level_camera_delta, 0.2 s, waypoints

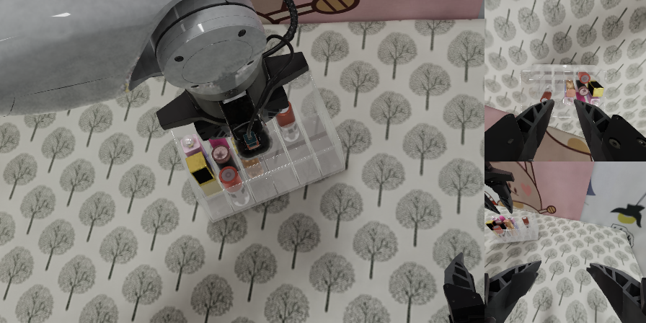R 115 581 178, -8 58 81, 99 -2 12, 79. L -125 592 356, -6 98 18, -95 0 -32, 32. Camera 713, -19 87 45, 98 21 0

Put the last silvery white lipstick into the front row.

L515502517503500500501
